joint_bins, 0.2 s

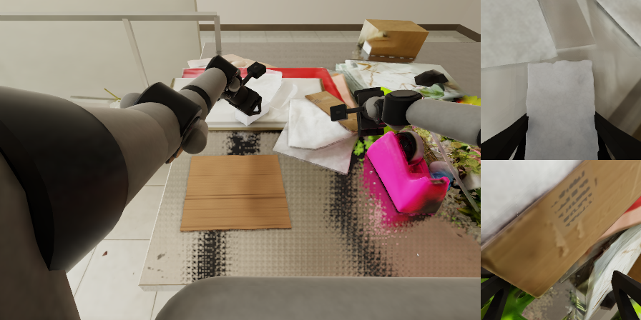R joints -51 44 -57 -78 -24 29 -33, 673 -316 44, 64 -19 -74, 76 7 64, 88. L joints -53 -6 -18 -36 -3 34 -40, 726 22 41, 45 -47 -76, -73 -68 0, 49. Torso joints 708. Base. Camera 65 60 482, 69 0 -72, 1 -100 0

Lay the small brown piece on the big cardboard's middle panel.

135 129 127 120 126 140 152 254 128 128 128 128 128 128 128 125 128 128 128 128
